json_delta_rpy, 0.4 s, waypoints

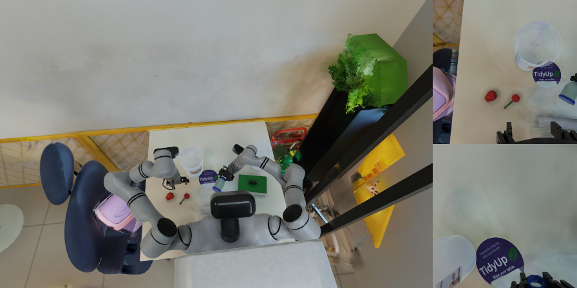R 357 -15 69, 6 36 -93, -51 -79 -34, 31. L 259 204 290, 15 1 -99, 3 -100 0, 64. Camera -148 41 1277, 52 -3 -85, -9 -100 -2

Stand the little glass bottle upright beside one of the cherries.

{"right": {"position": {"x": -3.1, "y": 29.1, "z": 23.1}, "rotation": {"roll": 7.2, "pitch": -19.9, "yaw": 19.4}, "grip": 0.00}, "left": {"position": {"x": -0.1, "y": 0.1, "z": 0.0}}}
